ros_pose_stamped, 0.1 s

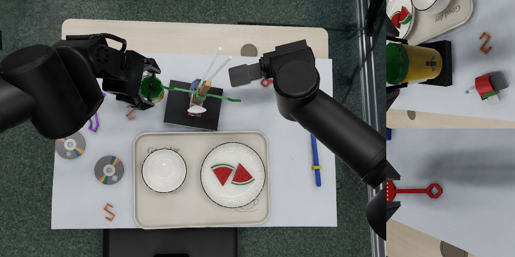R 492 -296 64, 6 -35 -93, 98 19 -1, 28. L 427 55 191, -8 -50 -86, 98 -18 1, 67. Camera 298 16 867, 6 -8 -100, 1 -100 8
right_pose: {position: {x: 0.4918, y: -0.2959, z: 0.0636}, orientation: {x: 0.626, y: 0.759, z: -0.117, w: 0.138}}
right_gripper: {position: 0.0283}
left_pose: {position: {x: 0.4272, y: 0.0548, z: 0.1905}, orientation: {x: 0.742, y: 0.617, z: -0.198, w: 0.172}}
left_gripper: {position: 0.0673}

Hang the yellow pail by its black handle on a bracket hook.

right_pose: {position: {x: 0.4919, y: -0.2946, z: 0.0635}, orientation: {x: 0.625, y: 0.759, z: -0.117, w: 0.138}}
left_pose: {position: {x: 0.4275, y: 0.0477, z: 0.1910}, orientation: {x: 0.743, y: 0.617, z: -0.196, w: 0.172}}
left_gripper: {position: 0.0265}
